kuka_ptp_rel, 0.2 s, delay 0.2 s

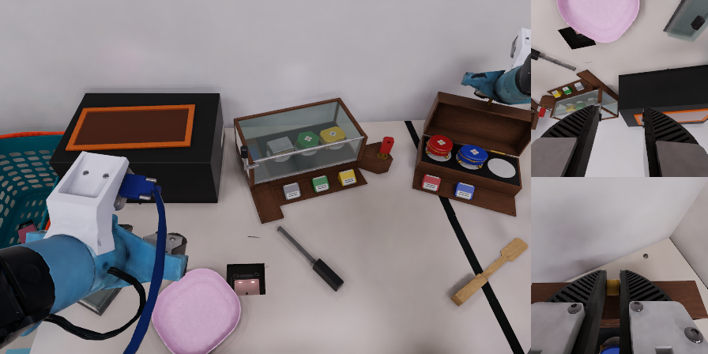R joints -22 120 -103 -6 31 9, 559 -509 290, 67 -31 -68, -42 -91 0, 14. L joints -61 54 -53 30 66 -51, 209 150 366, 62 -17 -77, 26 97 0, 48. Camera -15 15 752, 63 -4 -77, -6 -100 0

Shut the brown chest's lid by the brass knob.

R: PTP_REL {A1 0.11, A2 -4.81, A3 6.27, A4 -0.12, A5 0.11, A6 0.54}
R: GRIP(0.0)
L: GRIP(48.0)
